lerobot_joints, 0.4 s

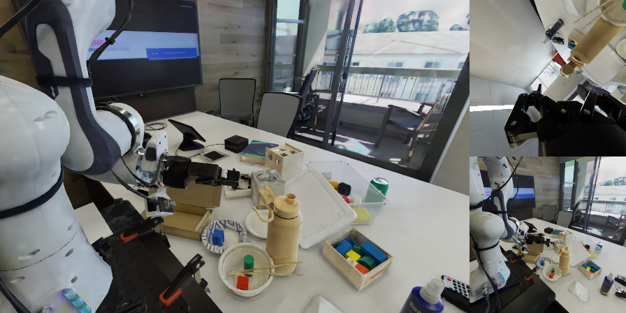R joints 22 4 2 -175 -108 98 136, 347 -103 326, 67 -73 -15, 49 58 -65, 88. Camera 50 -394 593, 63 64 -44, 71 -71 -2
{"j1.pos": 22.2, "j2.pos": 3.7, "j3.pos": 2.4, "j4.pos": -175.3, "j5.pos": -108.1, "j6.pos": 98.2, "j7.pos": 136.3, "grip.pos": 100}

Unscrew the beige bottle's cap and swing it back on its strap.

{"j1.pos": 22.2, "j2.pos": 4.2, "j3.pos": 2.4, "j4.pos": -174.9, "j5.pos": -108.2, "j6.pos": 98.1, "j7.pos": 136.6, "grip.pos": 100}
